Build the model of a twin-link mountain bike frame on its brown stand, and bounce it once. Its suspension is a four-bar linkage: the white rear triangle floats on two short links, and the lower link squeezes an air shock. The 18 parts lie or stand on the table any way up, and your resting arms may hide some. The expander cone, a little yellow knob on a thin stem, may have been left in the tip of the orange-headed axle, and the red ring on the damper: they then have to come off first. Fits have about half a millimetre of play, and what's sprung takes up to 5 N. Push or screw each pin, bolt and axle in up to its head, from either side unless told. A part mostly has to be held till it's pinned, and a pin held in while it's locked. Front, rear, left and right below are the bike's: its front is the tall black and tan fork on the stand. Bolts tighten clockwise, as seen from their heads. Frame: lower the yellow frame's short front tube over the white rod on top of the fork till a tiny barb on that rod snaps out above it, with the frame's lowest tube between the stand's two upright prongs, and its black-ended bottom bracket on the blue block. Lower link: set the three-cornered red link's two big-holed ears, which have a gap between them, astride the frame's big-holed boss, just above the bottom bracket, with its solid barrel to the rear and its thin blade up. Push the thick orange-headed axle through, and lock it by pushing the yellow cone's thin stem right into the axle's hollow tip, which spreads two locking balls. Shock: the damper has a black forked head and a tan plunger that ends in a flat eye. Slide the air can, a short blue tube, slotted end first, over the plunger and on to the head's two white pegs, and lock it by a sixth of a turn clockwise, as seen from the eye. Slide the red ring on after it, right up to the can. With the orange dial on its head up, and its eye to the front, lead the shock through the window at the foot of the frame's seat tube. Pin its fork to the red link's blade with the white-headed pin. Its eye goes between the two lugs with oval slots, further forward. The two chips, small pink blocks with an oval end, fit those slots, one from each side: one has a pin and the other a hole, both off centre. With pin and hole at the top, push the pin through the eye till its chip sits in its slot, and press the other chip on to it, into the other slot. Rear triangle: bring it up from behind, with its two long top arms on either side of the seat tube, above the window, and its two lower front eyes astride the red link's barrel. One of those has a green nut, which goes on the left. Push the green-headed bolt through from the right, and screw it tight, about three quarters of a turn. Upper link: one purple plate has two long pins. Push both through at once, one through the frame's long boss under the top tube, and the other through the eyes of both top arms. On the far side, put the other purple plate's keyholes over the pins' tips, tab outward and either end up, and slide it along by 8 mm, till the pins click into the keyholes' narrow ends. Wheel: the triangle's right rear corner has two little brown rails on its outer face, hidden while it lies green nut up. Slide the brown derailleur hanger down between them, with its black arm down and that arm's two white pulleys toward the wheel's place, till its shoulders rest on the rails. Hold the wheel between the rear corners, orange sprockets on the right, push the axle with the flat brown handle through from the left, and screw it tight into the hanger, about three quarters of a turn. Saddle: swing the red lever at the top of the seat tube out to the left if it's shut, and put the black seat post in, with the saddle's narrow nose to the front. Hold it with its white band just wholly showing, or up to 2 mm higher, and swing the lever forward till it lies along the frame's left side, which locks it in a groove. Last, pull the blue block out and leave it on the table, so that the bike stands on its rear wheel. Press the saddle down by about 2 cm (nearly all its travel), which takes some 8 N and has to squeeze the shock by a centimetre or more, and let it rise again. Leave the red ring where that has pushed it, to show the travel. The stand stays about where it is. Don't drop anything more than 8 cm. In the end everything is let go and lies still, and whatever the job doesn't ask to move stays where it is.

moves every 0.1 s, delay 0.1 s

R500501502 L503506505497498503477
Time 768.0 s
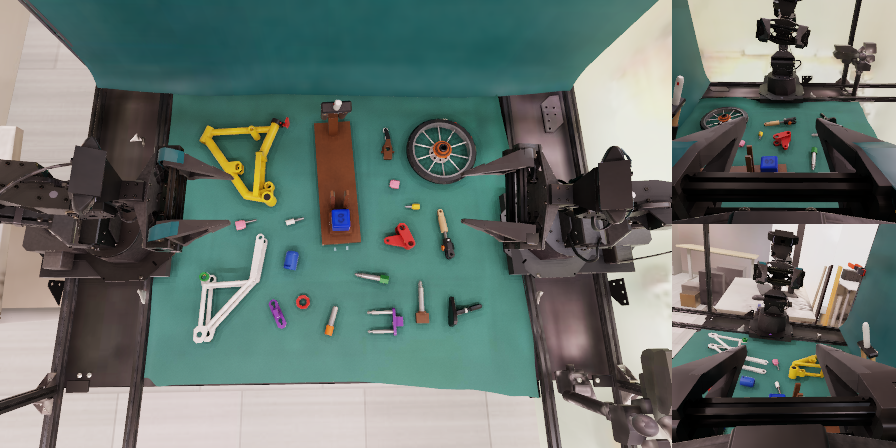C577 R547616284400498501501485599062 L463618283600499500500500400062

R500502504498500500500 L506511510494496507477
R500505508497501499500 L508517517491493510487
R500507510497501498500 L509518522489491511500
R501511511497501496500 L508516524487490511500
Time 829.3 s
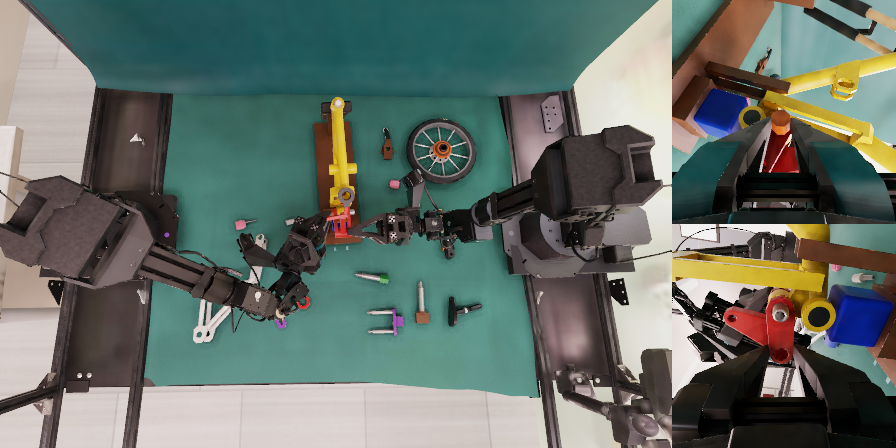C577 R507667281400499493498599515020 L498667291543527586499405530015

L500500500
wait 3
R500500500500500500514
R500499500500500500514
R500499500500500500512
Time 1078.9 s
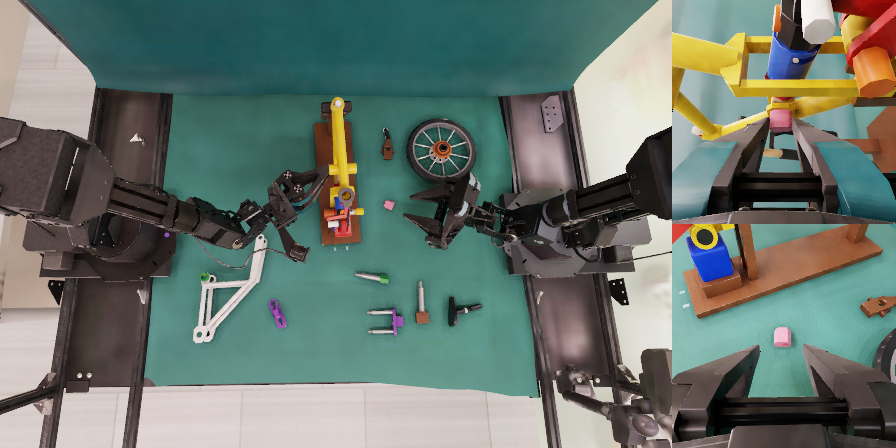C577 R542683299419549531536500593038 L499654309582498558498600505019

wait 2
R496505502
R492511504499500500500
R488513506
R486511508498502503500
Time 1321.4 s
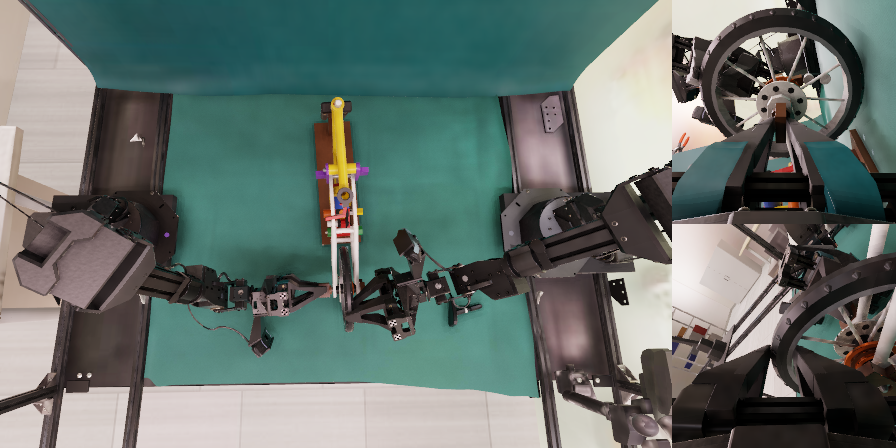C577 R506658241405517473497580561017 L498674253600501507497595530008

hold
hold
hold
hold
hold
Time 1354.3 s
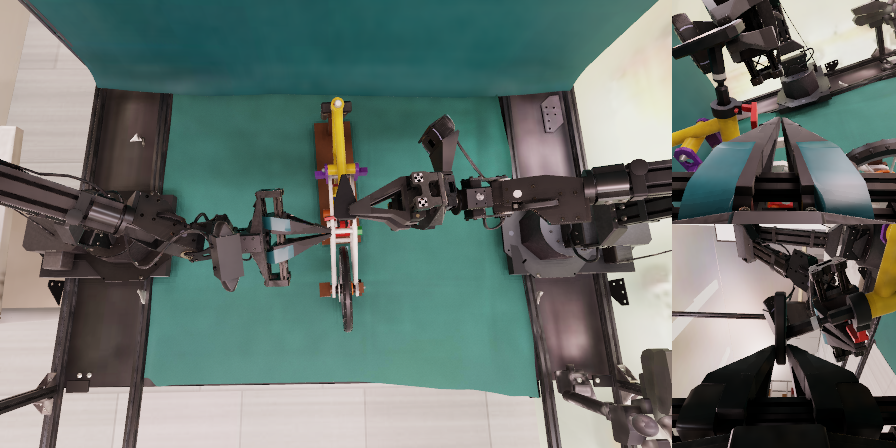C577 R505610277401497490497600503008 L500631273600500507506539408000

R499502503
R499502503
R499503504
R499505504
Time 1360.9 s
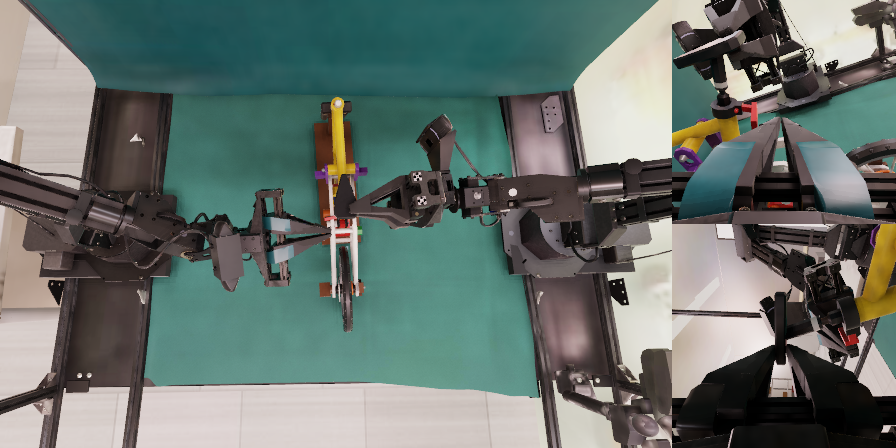C577 R506612278401496488496600503008 L500631273600500507506539408000

R500507506499499497493
R500507507
R499507507499500498493
R499507506
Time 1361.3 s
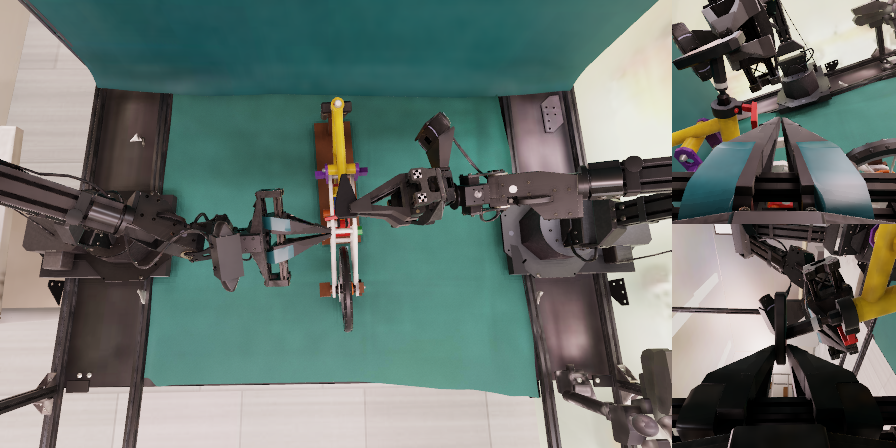C577 R506612278401497485496600502008 L500631273600500507506539408000

R499508507
R499507506
R499507506
R499506506
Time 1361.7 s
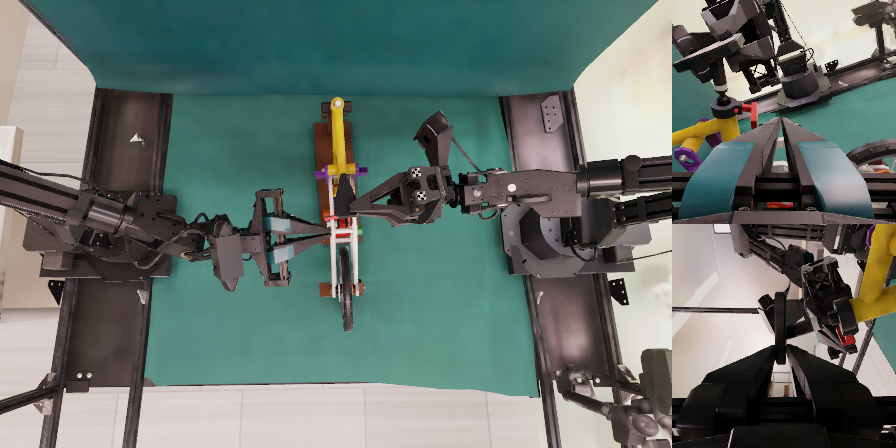C577 R506613278401497485497600501008 L500631273600500507506539408000

R499506506
R499506505
R499506505
R499505505
R499506505
R499505505
R499505505
R499506506
R499506506
R499507507
R499507507
R500507507500502498493
R500507507501503498493
R500509506501503498493
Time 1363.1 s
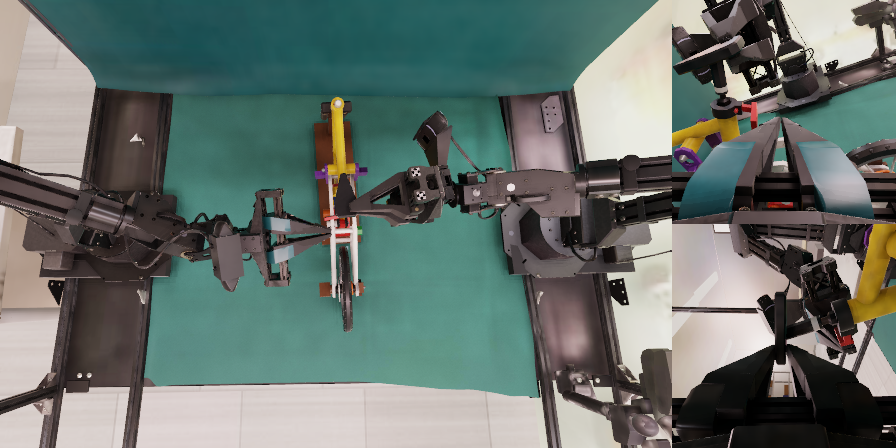C577 R506613278401497485496600501008 L500631273600500507506539408000

R501509505
R500509505
R499509505
R498510506
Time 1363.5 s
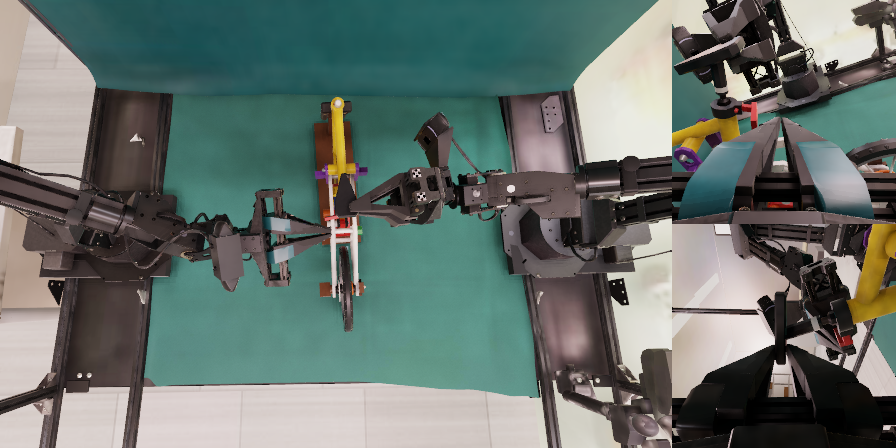C577 R506613278401496486496600502008 L500631273600500507506539408000

R498510506
R498509507
R499509508
R500509508
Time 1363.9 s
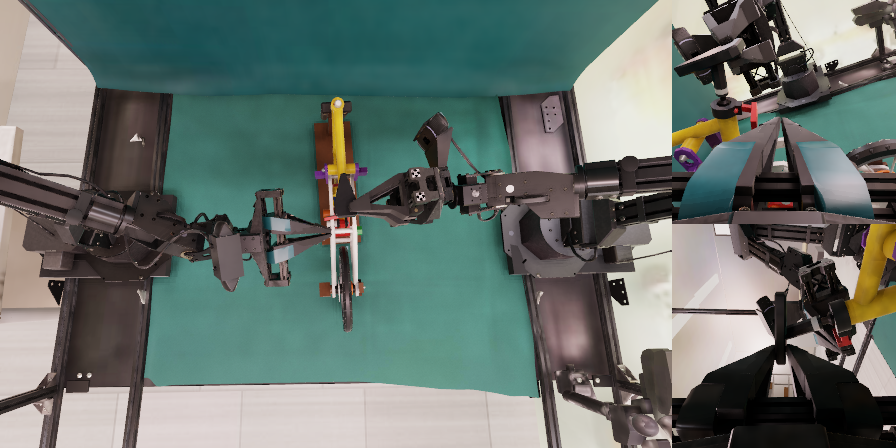C577 R506614279401496486496600502008 L500631273600500507506539408000

R500509510501502498493
R500509509501502498493
R501509509500503498493
R500509508500503498493
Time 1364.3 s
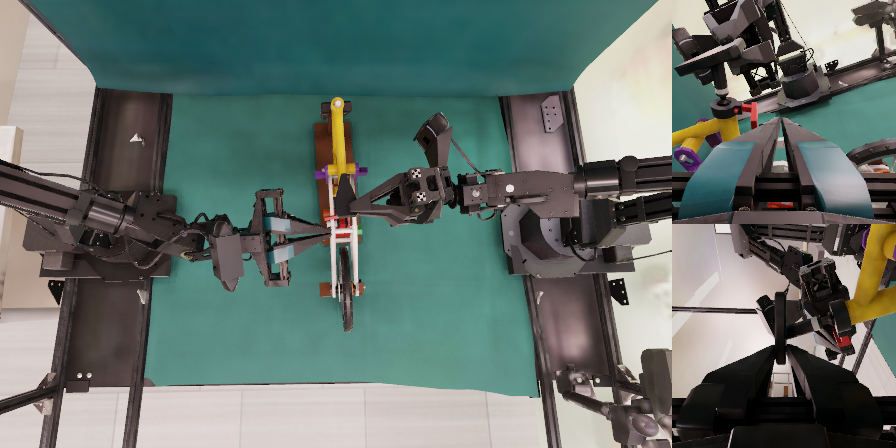C577 R506614279401496485496600502008 L500631273600500507506539408000

R499510507501503498493
R498509506501502498493
R498508506501502498493
R499508507501502497493
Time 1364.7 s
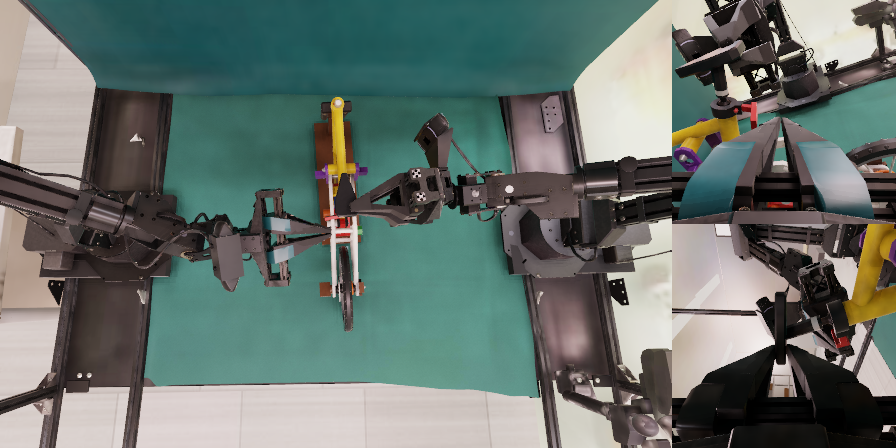C577 R506614279401496486496600502008 L500631273600500507506539408000

R499508506501502497493
R499507507
R499508507500502497493
R499508506
R499508506
R499508506
R499507507
R500507507500501499493
R500507507
R501506507499501499493
R501505508
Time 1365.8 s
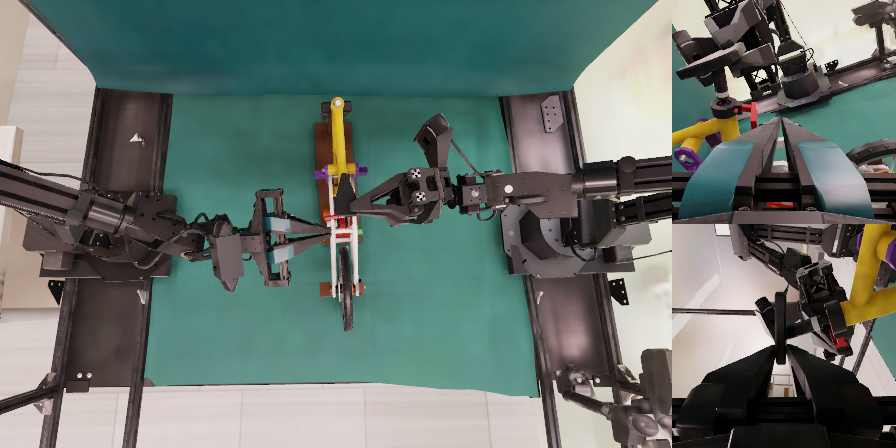C577 R506615279401496486496600501008 L500631273600500507506539408000

R501504508498501500493
R501502506
R500501505
R500497503
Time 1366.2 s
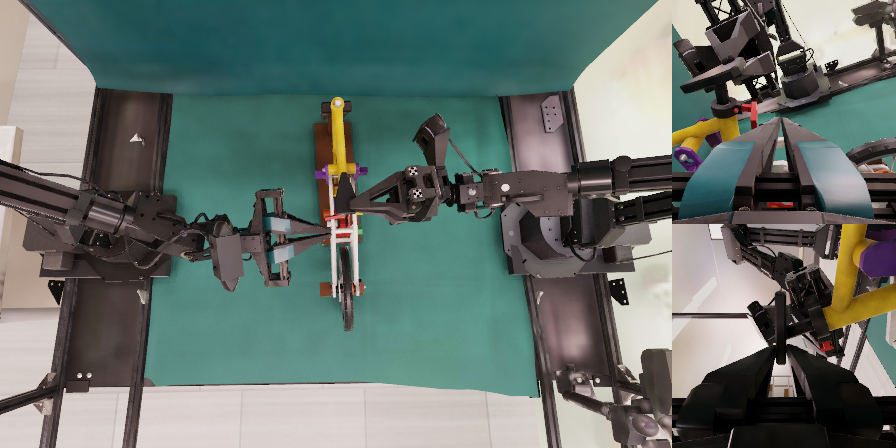C577 R506617281401498487498600500008 L500631273600500507506539408000

R500496502
R500496501
R500496502
R500496502
R500496502
R500496501
R500496501
R500496501
R500497501
R500497501
R500497501
R500498500
R500498500
R500498500
R500498500
R500498501
hold
R500498500
R500498499
R500497498
R500497498501501500493
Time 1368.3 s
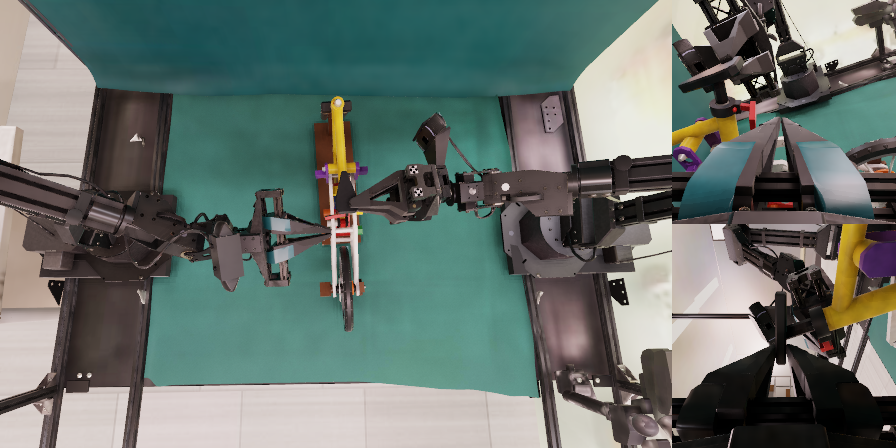C577 R506617281401497487497600500008 L500631273600500507506539408000

R500497497
R499497496
R500498496
R500498496
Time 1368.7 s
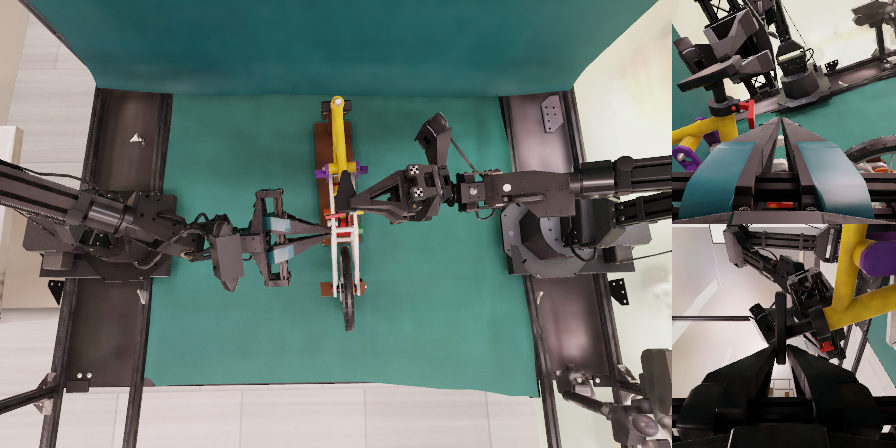C577 R506617281401497488497600500008 L500631273600500507506539408000

R500498496
R500499496
R500498497
R500498497
R499499497
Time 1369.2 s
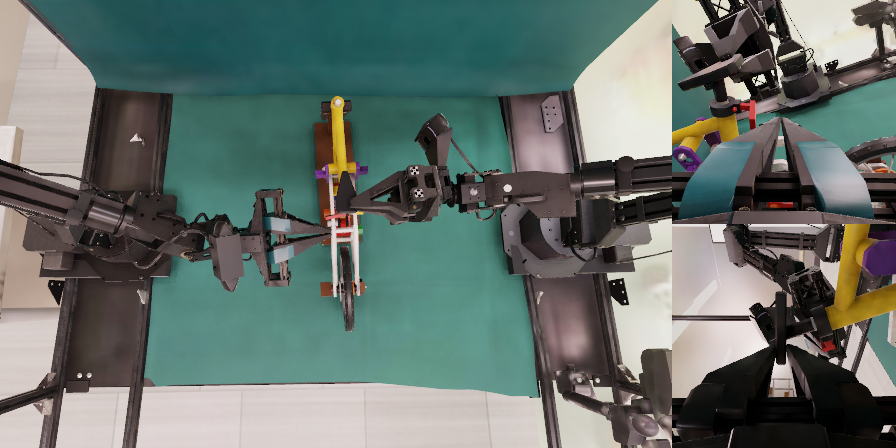C577 R506616280401497488497600500008 L500631273600500507506539408000

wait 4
R500502500
R500503500
R500503500
R500504500
R500504500
R500503500
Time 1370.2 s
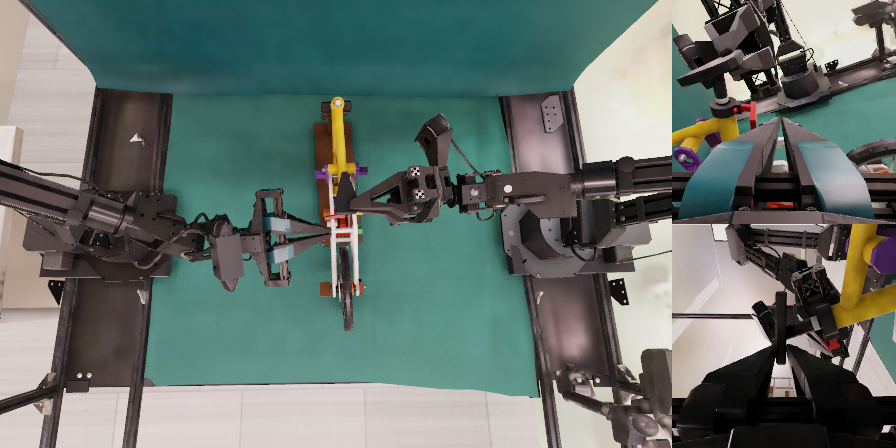C577 R506616280401497488497600500008 L500631273600500507506539408000

R500504500
R500503500
R500503500
R500503500
R500503500
R500503500
R500502500
R500503500
R500502500
R500503501
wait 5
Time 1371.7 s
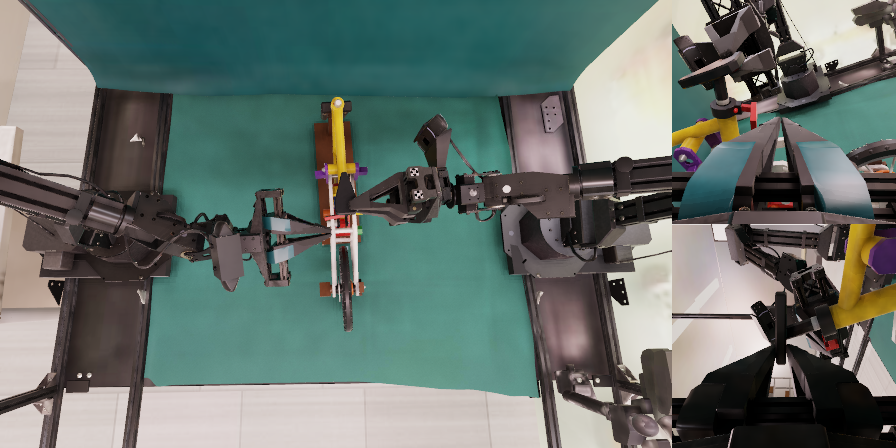C577 R506616280401497488497600500008 L500631273600500507506539408000

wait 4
R501498500
R500497499
R500497499
R500496499
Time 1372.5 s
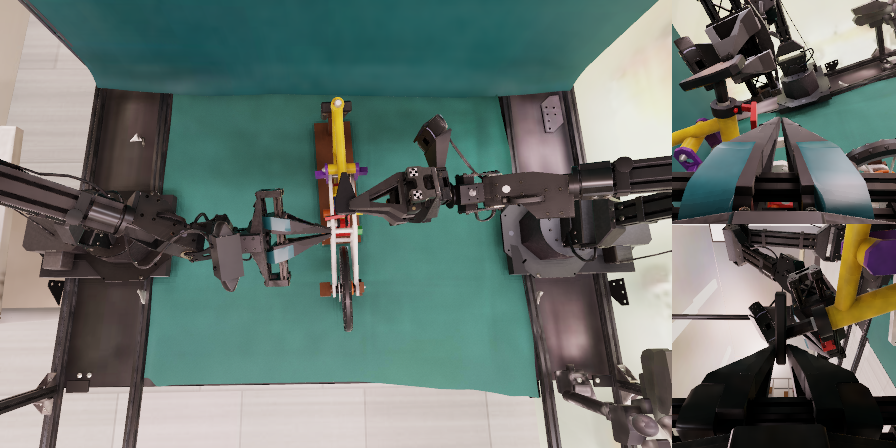C577 R506617280401497488497600501008 L500631273600500507506539408000

R500496499
R500495499
R500496499
R500496499
R500497499
R500496499
R500496499
R500497499
R500496499
R500498499
R500497499
R500497499
R500497500
hold
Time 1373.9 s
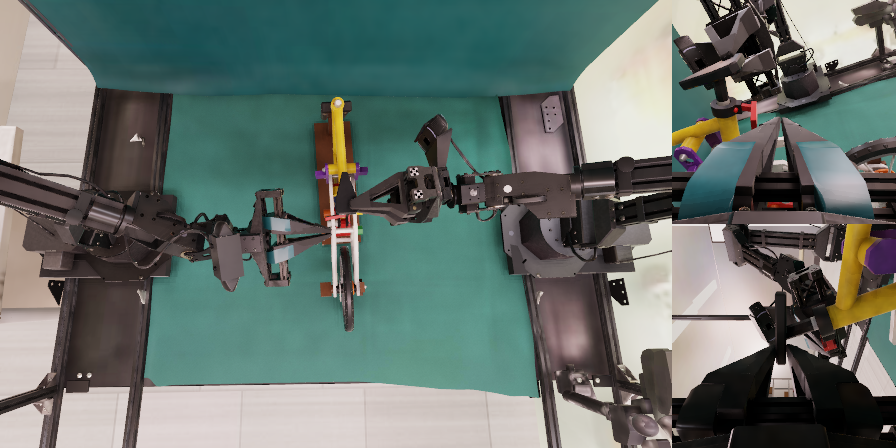C577 R506616280401498488497600500008 L500631273600500507506539408000

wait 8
R500501500
R500502501
R500502500
R499502501
R499502501
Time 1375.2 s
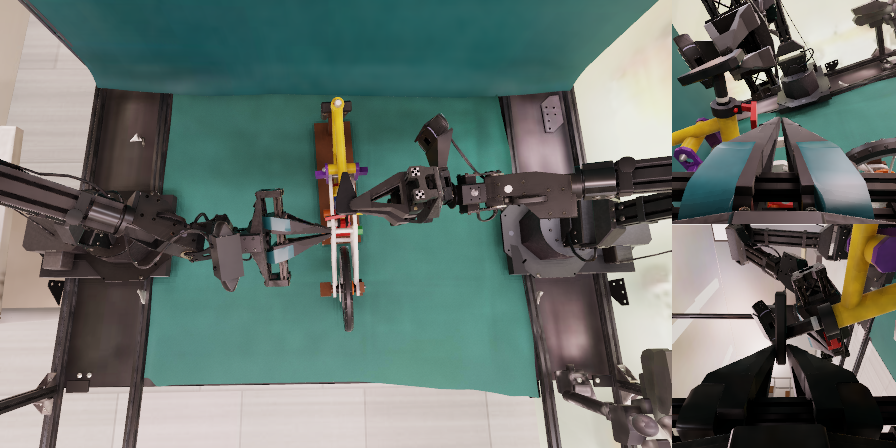C577 R506616280401497488497600500008 L500631273600500507506539408000

R499502501
R499502501
R499503501
R500502501
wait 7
R500502500
R500503501
R500502501
hold
hold
hold
hold
L499499500
hold
L499498503
L499496505
L498495508
L498494509
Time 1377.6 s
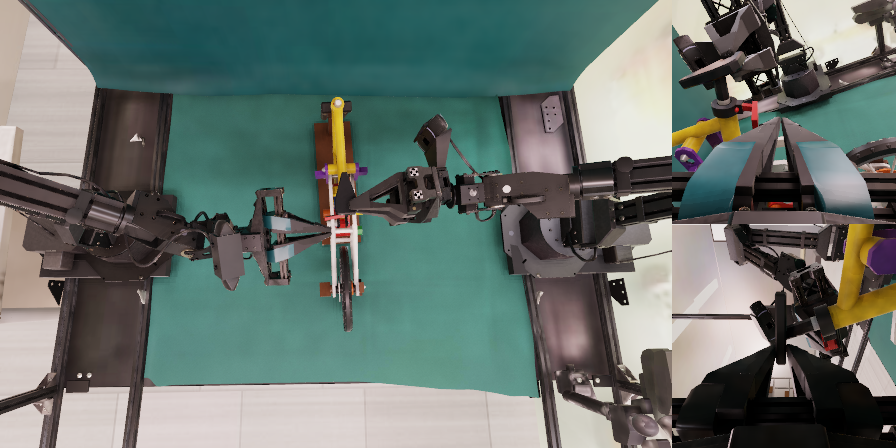C577 R506616280401497488497600500008 L500631274600500507506540408000

L496494508
L495496506
L494496505
L493497505
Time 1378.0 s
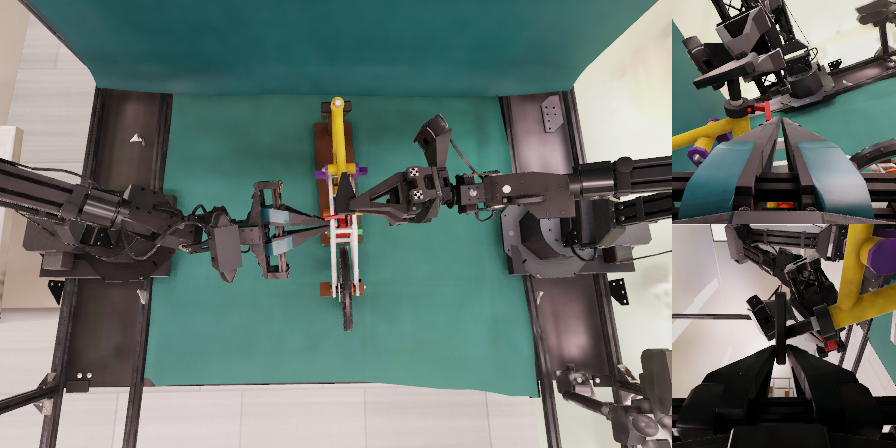C577 R506616280401497488497600500008 L499630276600500507506540408000

L494497507
L495496508
L495495510
L495495511
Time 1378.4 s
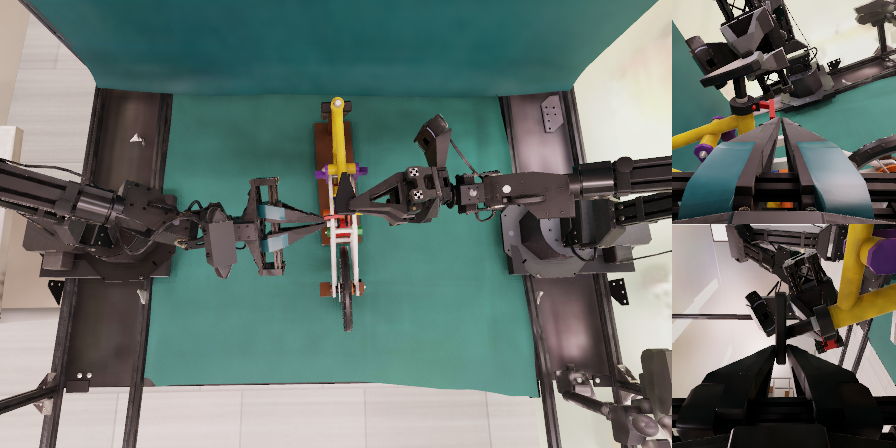C577 R506616280401497488497600500008 L497629278600500506505540408000

L496495511
L498495512
L498494512
L498494513
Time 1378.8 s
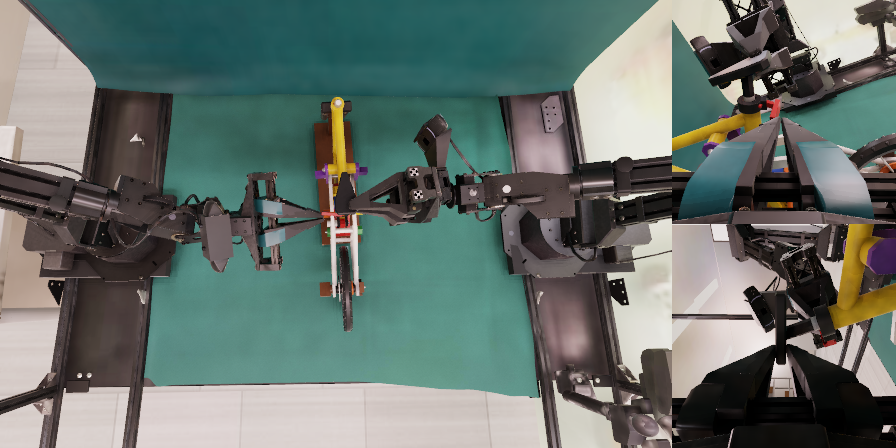C577 R506616280401497488497600500008 L497628280600500505505540408000

L499494513
L500495511
L501495509
L501494509
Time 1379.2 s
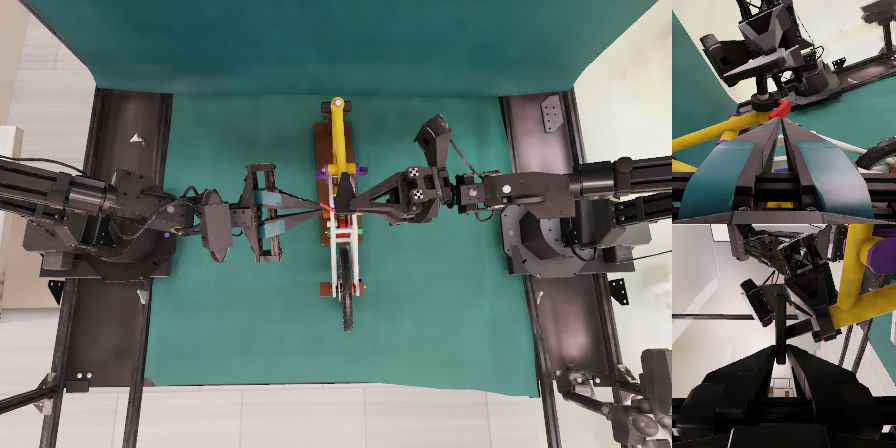C577 R506616280401497488497600500008 L497628282600501506505540408000

L502493509
L503493508
L503491509
L504491509
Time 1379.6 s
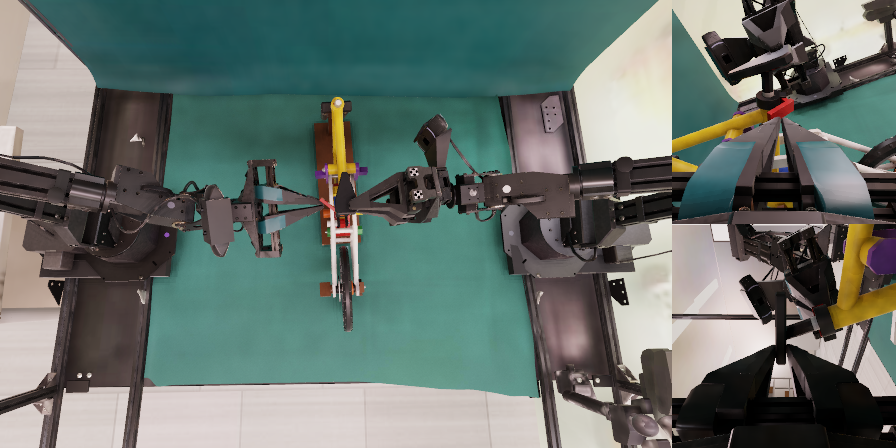C577 R506616280401497488497600500008 L497628284600501506505540408000

L504491508
L505491506
L505493505
L505493504
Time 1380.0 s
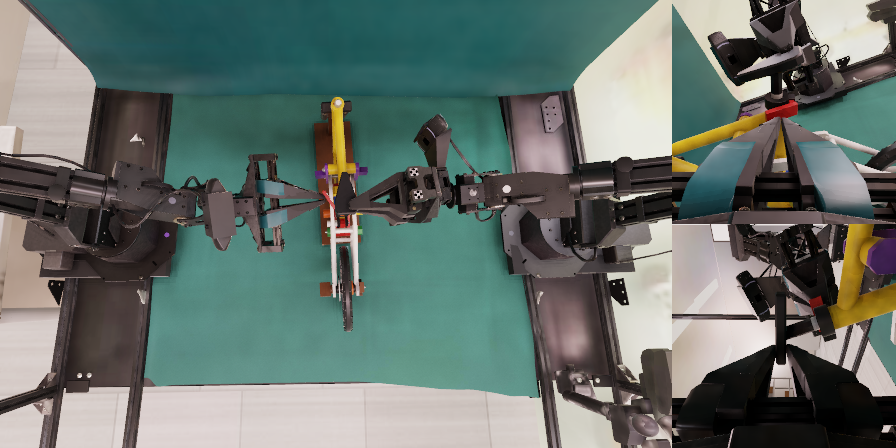C577 R506616280401497488497600500008 L498627286600501506505540408000

L505494504
L505495505
L505495504
L504496503
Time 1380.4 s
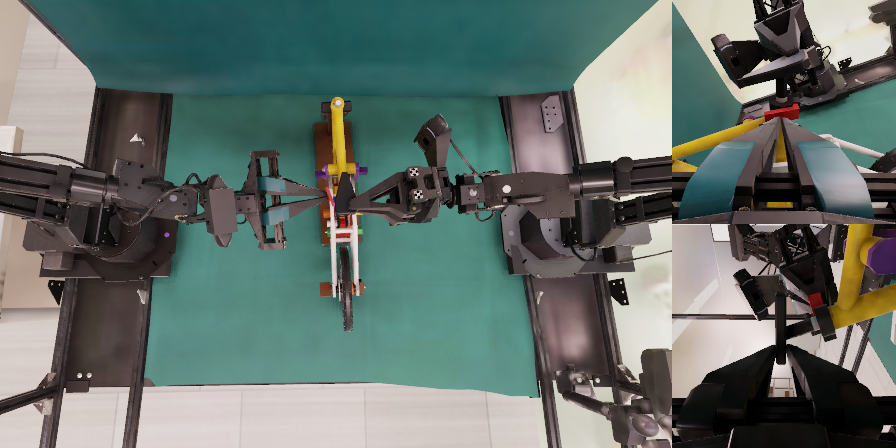C577 R506616280401497488497600500008 L498626287600500506506539408000

L503497501
L503497501
L503497501
L503497501
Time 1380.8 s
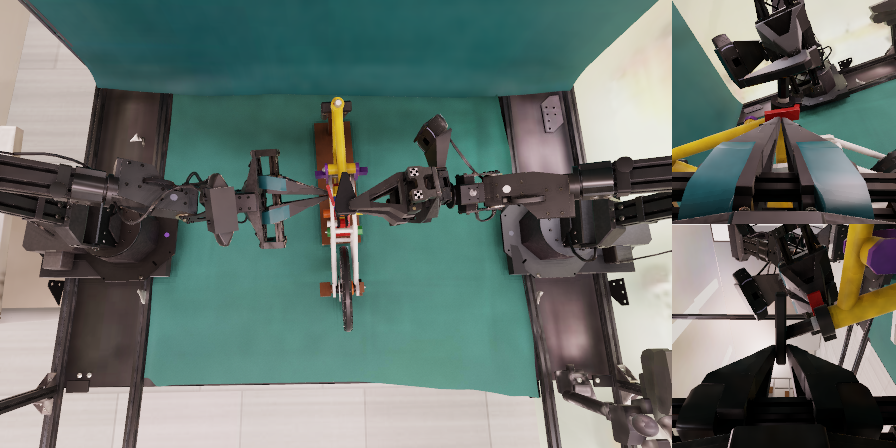C577 R506616280401497488497600500008 L499625287600500507506539408000

L502497500
L501498500
hold
hold
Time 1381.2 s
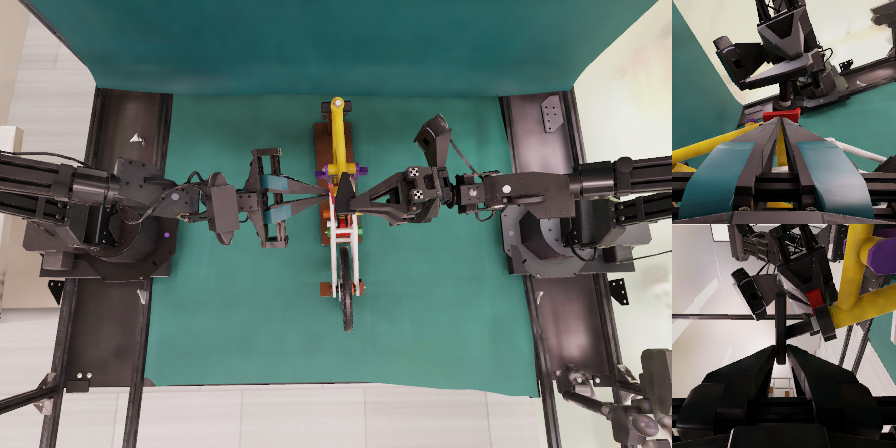C577 R506616280401497488497600500008 L499625287600500507506539408000

hold
L494499500
L489500499
L486499499
L488502499
L489503499
L488504499
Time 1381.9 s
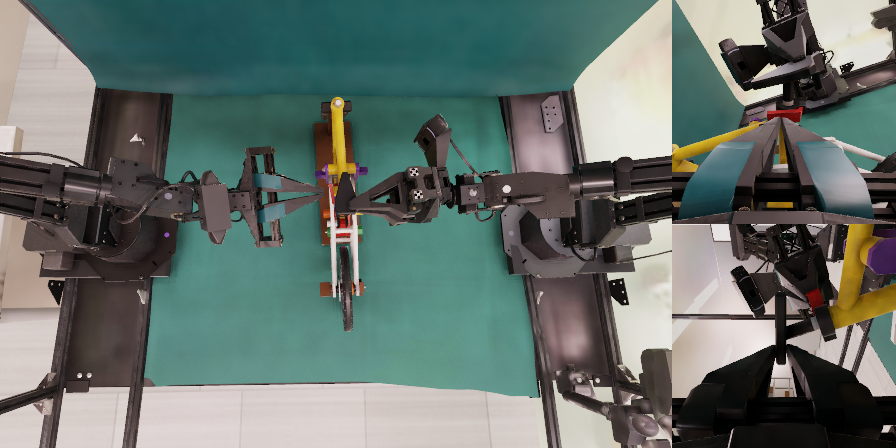C577 R506616280401497488497600500008 L497624288600499507507539408000

L487504498
L487504499
L487504498
L490505498
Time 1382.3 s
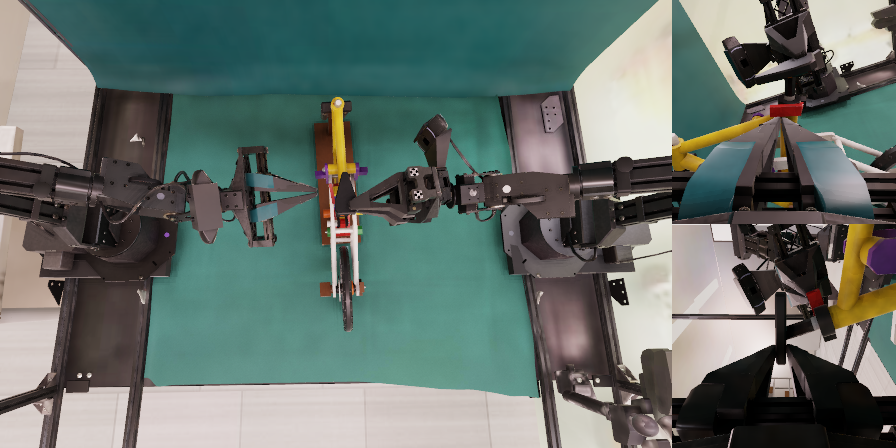C577 R506616280401497488497600500008 L493624288600498507508538408000

L493504498
L495504497
L496504497
L496505497
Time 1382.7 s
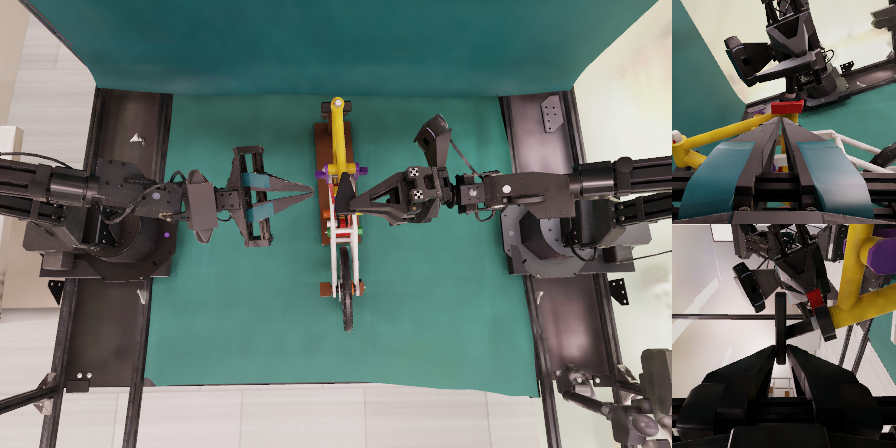C577 R506616280401497488497600500008 L493624288600498508508538408000

L496505497
L497503498
L498502498
L499501499
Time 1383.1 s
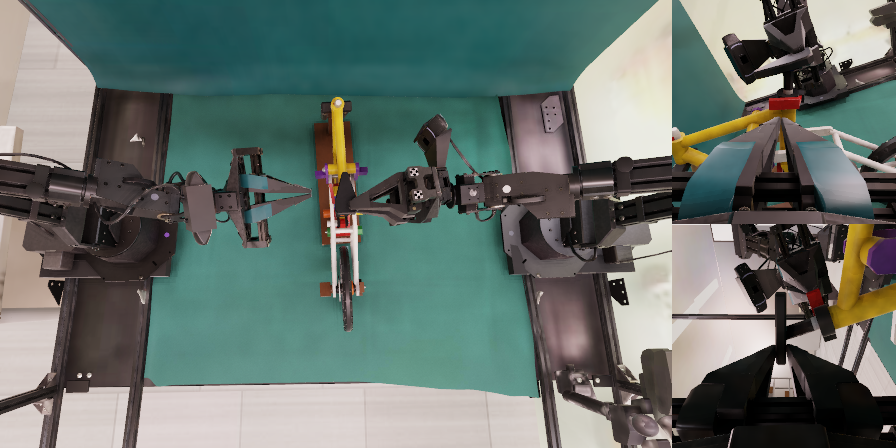C577 R506616280401497488497600500008 L492625287600499507507538408000

hold
hold
hold
L497504498503501504540
L495507496506501507540
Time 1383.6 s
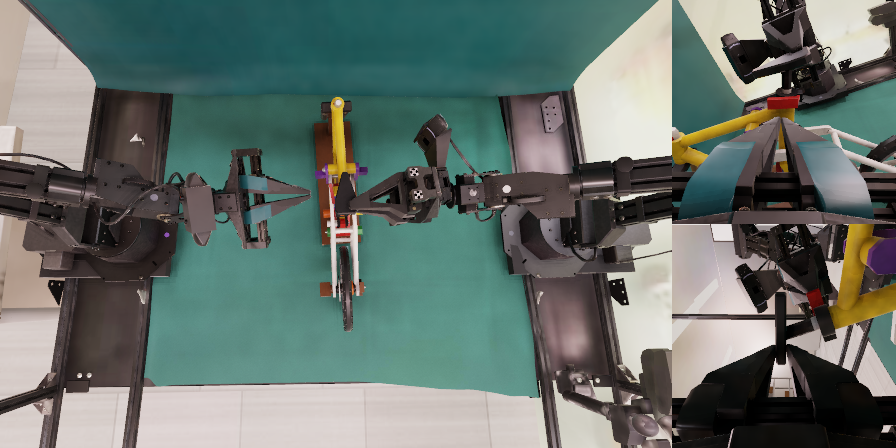C577 R506616280401497488497600500008 L492625287600500507506539408005

L491514492508503511540
L488519489509505514521
L487527487507505516508
L486534485505506516500
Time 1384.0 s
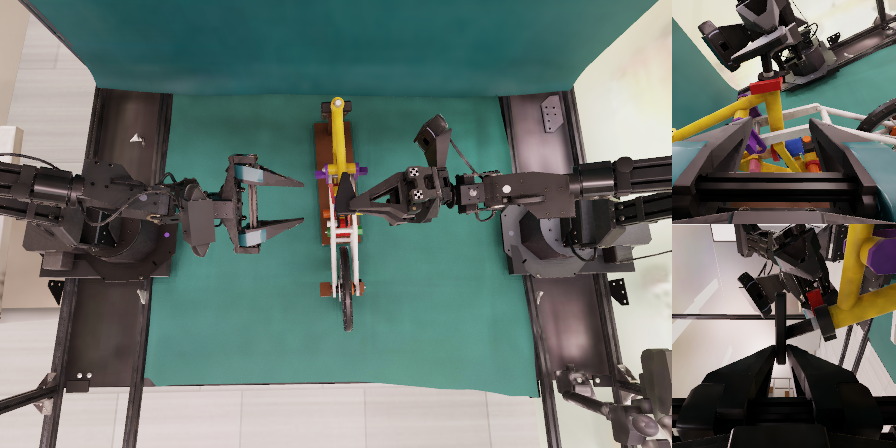C577 R506616280401497488497600500008 L488630284599513503497548412051

L489531486502505513500
L488532486501504513500
L487534486501505514500
L487532486500505513500
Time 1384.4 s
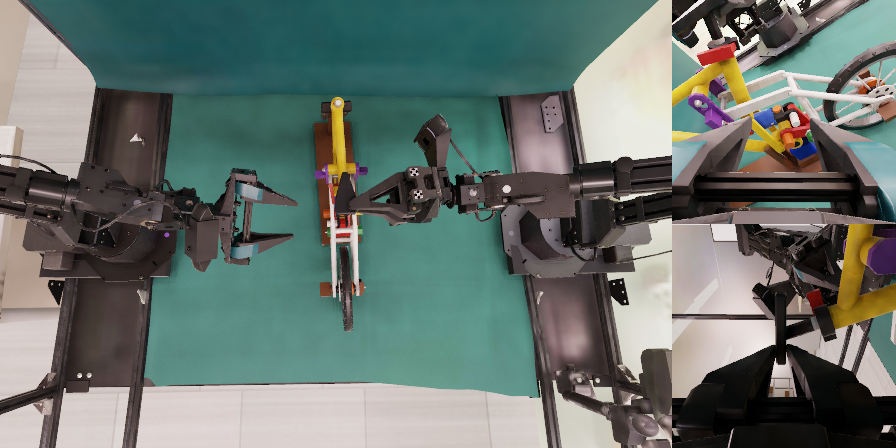C577 R506616280401497488497600500008 L484641279595530498483550415051

L485532487500504514500
L482535486501505515500
L483532486501505514500
L481532488500505513500
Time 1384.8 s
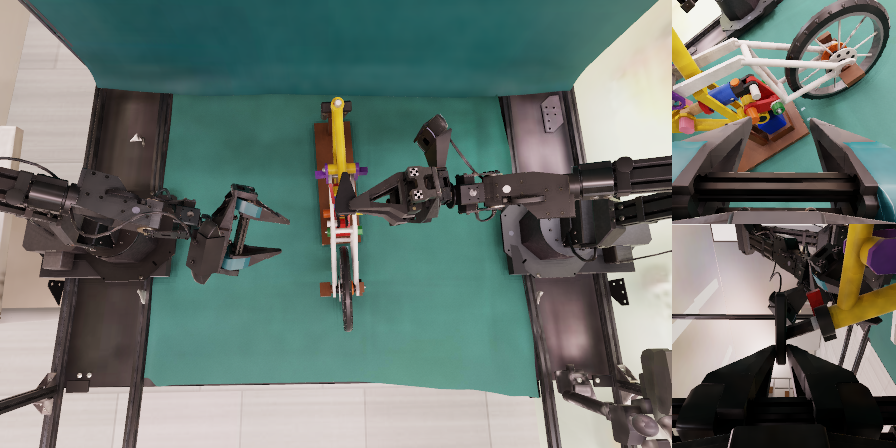C577 R506616280401497488497600500008 L478652274589545493469547417051

L479534488500505514500
L480532489501505514500
L495528500497498510500
L509524510493490506500
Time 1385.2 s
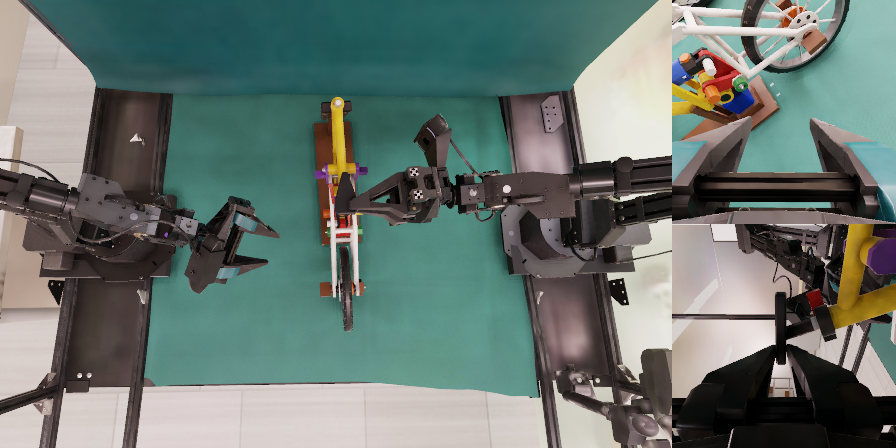C577 R506616280401497488497600500008 L472661271581557488459542419051

L520519520490485502500
L527513525488482499500
L531509527487482497500
L531509526487483495500
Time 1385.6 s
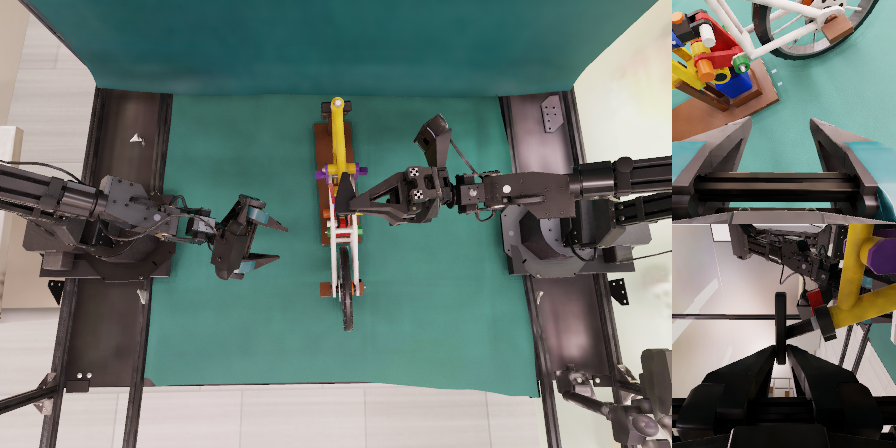C577 R506616280401497488497600500008 L478669277581559495474528408051

L528510525487485495500
L525510523488487496500
L520507518491490496500
L516507515492492497500
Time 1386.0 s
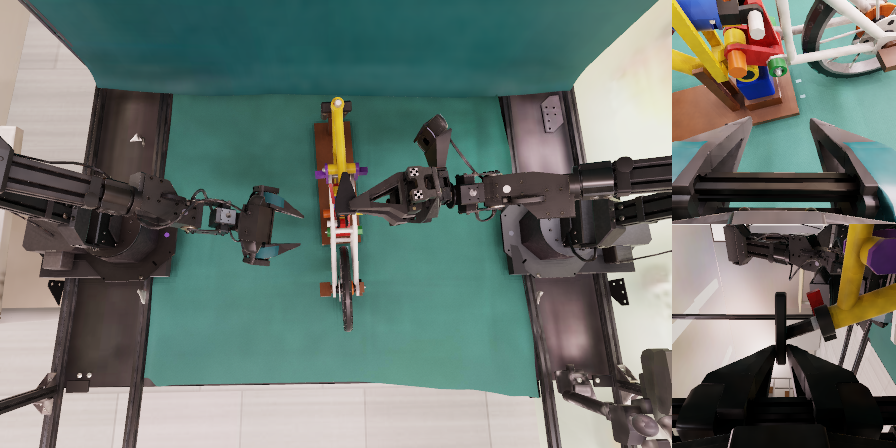C577 R506616280401497488497600500008 L486672284584555500491515402051

L514506513493493497500
L512506513494494497500
L510504511495495497500
L508503510496496498500
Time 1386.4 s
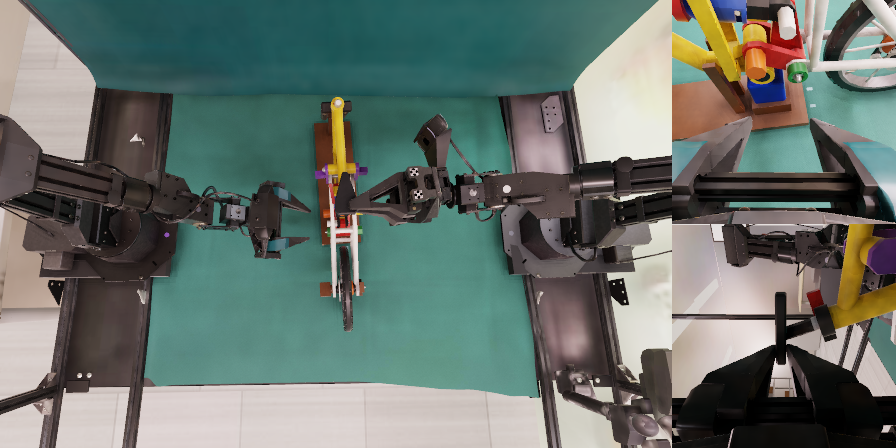C577 R506616280401497488497600500008 L489675287585552502498508400051

L508502509496496498500
L508503509495496498500
L508504509495496498500
L507503509496496498500
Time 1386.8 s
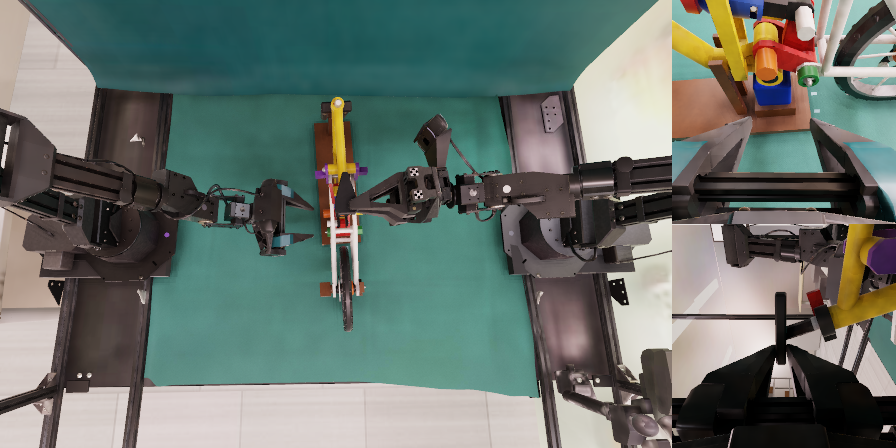C577 R506616280401497488497600500008 L491676288586551502501503400051

L505501507498497499500
L505499505
L504498504
L503499504
